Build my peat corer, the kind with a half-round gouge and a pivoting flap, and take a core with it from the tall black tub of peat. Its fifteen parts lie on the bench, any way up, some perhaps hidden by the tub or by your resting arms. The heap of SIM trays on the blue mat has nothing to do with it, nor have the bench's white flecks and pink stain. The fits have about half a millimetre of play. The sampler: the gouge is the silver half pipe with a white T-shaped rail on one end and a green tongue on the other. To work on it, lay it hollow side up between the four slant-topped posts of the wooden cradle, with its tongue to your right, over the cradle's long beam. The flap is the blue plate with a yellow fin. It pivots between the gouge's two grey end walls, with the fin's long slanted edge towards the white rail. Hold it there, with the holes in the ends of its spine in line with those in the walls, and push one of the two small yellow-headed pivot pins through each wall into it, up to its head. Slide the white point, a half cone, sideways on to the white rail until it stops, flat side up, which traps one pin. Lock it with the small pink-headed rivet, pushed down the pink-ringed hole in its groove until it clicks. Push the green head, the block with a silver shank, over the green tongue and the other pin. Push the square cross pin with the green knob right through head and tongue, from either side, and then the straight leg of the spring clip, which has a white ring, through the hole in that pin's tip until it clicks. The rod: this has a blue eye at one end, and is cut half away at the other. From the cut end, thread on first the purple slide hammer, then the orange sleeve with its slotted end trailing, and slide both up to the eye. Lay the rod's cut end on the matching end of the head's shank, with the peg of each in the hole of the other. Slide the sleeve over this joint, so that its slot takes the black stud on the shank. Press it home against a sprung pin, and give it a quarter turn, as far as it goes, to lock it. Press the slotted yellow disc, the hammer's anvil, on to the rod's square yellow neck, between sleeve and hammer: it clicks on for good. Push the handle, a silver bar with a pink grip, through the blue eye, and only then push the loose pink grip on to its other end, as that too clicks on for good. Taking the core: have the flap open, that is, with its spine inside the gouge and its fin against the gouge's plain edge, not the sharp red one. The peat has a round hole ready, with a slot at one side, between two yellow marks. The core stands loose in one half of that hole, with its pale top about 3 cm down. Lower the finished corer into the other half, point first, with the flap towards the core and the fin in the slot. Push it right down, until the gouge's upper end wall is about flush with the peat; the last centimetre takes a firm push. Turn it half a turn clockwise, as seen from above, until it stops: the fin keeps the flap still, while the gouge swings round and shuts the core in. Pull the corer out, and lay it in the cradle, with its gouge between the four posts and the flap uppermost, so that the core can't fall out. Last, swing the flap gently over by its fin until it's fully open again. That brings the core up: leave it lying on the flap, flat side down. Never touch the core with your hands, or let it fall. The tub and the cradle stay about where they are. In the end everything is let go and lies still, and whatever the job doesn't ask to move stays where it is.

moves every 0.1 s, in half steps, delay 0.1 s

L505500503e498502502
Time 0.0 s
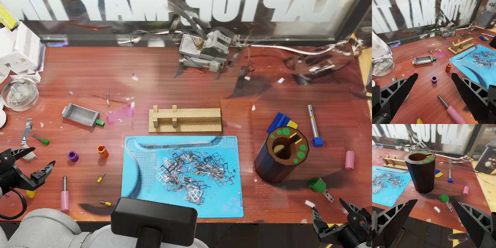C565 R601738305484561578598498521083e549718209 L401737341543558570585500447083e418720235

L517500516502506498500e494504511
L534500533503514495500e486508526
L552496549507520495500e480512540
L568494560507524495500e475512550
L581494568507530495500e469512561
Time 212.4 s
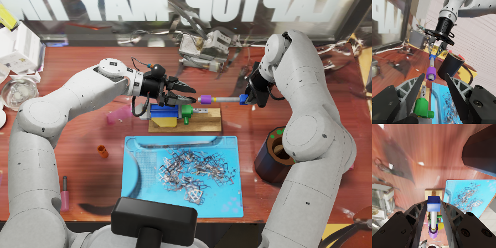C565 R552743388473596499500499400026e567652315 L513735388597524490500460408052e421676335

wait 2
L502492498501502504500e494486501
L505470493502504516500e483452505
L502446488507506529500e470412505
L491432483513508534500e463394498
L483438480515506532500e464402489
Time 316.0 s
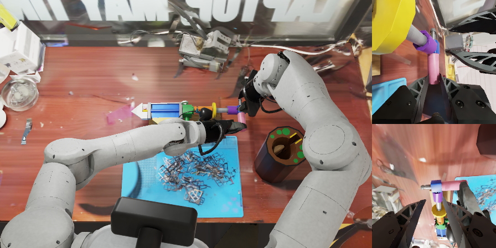C565 R552750393469593519475511404044e577654309 L554762373588538528540409496024e431705322

R596450560508566513500e520492485
R569464538504544510500e513496490
R529484516503518504500e504500497
R507498503
hold
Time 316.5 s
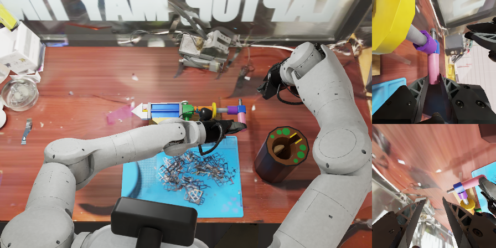C565 R566743401472590533444512418044e580653307 L554762373588538528540409496024e431705322

hold
hold
R514500500500504502500e504502497
R548508495503518506500e522502484
R599518487507536509500e543502465
R644530465508552511500e560502444
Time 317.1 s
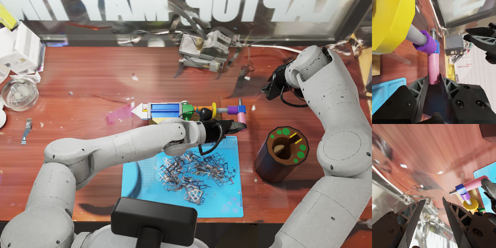C565 R576744401473588539433512427044e585653302 L554762373588538528540409496024e431705322

R675540440508566511500e570504428
R693554411506576511500e570506414
R694566379500580514500e564510407
R681576352496580513500e556512404
R659578336493578509500e546512406
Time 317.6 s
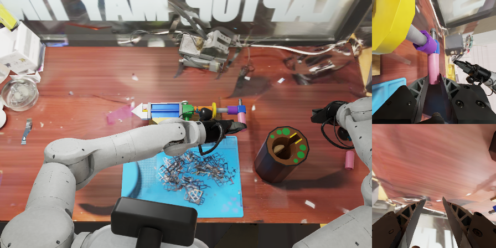C565 R620756380494584554402506481044e600655285 L554762373588538528540409496024e431705322

R618574338491566509500e533512416
R576560367491550509500e522510436
R542538417495530505500e512508462
R511514470498510502500e504502485
hold
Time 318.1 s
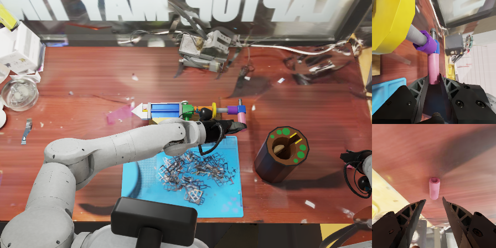C565 R644771348513587547404500527044e607658268 L554762373588538528540409496024e431705322

R499498504
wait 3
R501506506
R504512510
R501516508
R503514506
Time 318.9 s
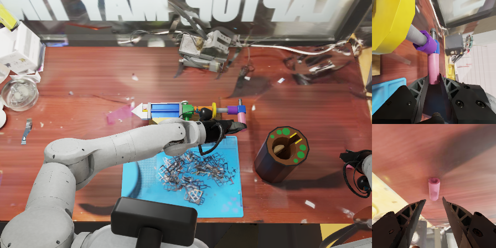C565 R644772350513587548404499527044e606659270 L554762373588538528540409496024e431705322

R503514506
R503512506
R501510504
R501510504
R501508504
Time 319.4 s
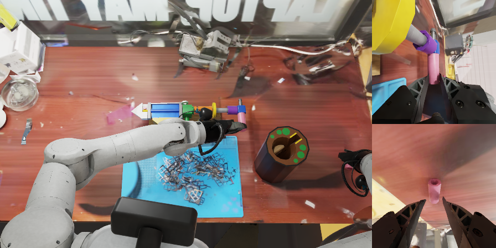C565 R644775351513587548404499527044e605661273 L554762373588538528540409496024e431705322

R501508504
R503508504
R501508504
R501506504
R501506504
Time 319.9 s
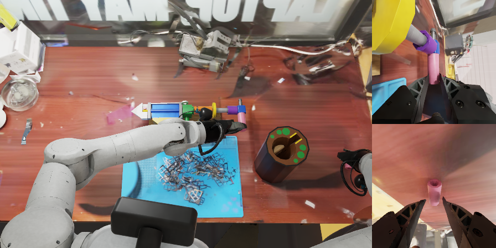C565 R644777352513587548404499527044e605662275 L554762373588538528540409496024e431705322

R501506504
R501508504
R501508504
R503508504
R503508504
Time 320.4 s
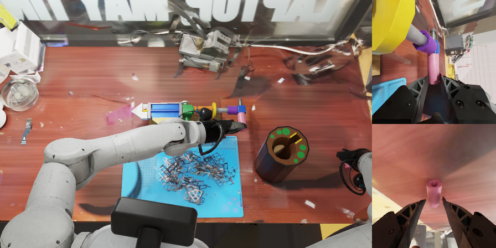C565 R644779353513587548404499527044e604664277 L554762373588538528540409496024e431705322

R500504502
hold
hold
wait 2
R500500500500500500460
R500500500500500500460
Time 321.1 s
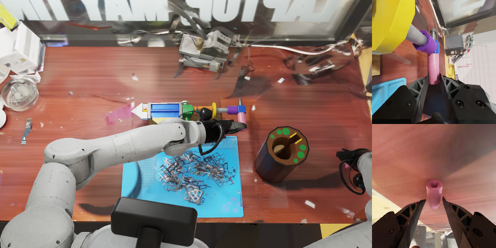C565 R645779354513587548404499527030e604664277 L554762373588538528540409496024e431705322

R500500500500500500471
R500500500500500500477
R500500500500500500478
R500500500500500500478
R500456500
R500410500
R503430506
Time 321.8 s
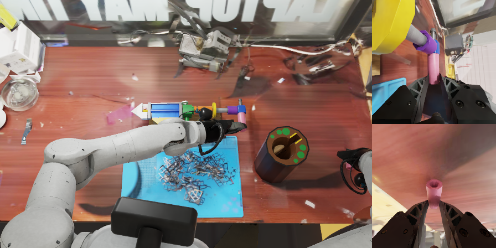C565 R645774353513588547404500527024e604662275 L554762373588538528540409496024e431705322

R497476509
R497502496
R499502496
hold
R501502496
hold
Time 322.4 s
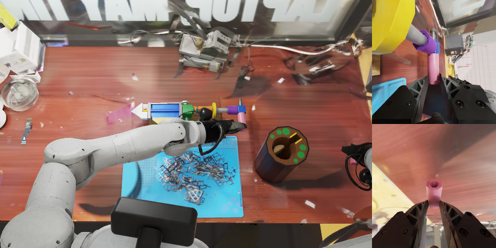C565 R644768354512587548404499527024e605657273 L554762373588538528540409496024e431705322

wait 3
R493492519e497500509
R471474571504494501490e487500536
R431450640509486505490e473502571
R383438682509480509490e458506594
R338436695513478516490e443514602
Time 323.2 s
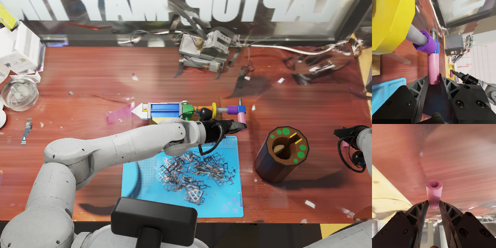C565 R631760377506586551402495519024e600658283 L554762373588538528540409496024e431705322

R305444680512480522490e434520597
R300456647508482525490e432526585
R325468608506484523490e441526566
R388482562504490516490e461518538
R457494523501498508490e484508515
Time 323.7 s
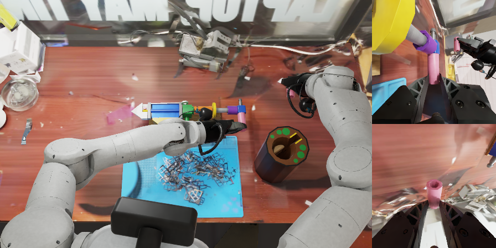C565 R587749410482581556403476503024e588662301 L554762373588538528540409496024e431705322

R495500505
hold
R494500503
R494500503
R494500503
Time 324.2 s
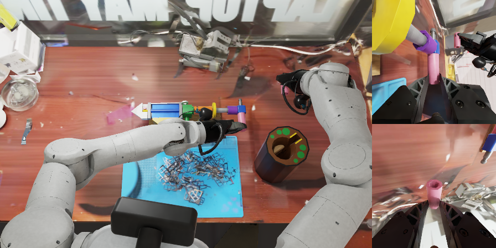C565 R587750410481581555403475504024e586663303 L554762373588538528540409496024e431705322

hold
hold
R428524515499494508490e480518515
R288570529498488527490e436556544
R242586520495486533490e424568546
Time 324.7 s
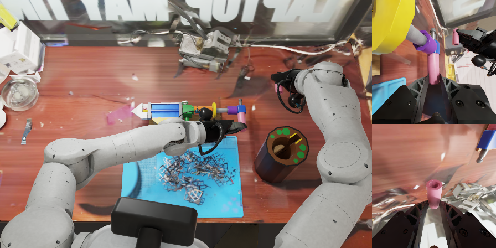C565 R569755414473579555406466501024e582666305 L554762373588538528540409496024e431705322

R358554498495492517490e457542523
R482514501
R511498504
R504498501
hold
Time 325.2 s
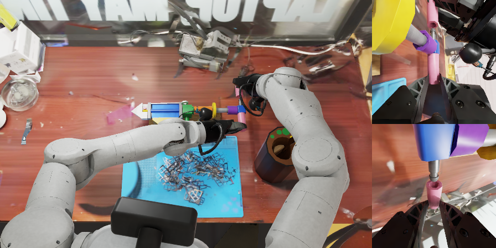C565 R550762414465578552409459499024e575673310 L554762373588538528540409496024e431705322

hold
R502500498
R501500494
R501500492
R499500496
R499500496
R499500494
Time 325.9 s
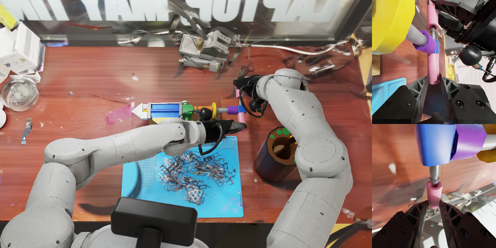C565 R551762413465578552409459499024e576672309 L554762373588538528540409496024e431705322

R501500494
R501500494
R501500494
R501500492
R499500492
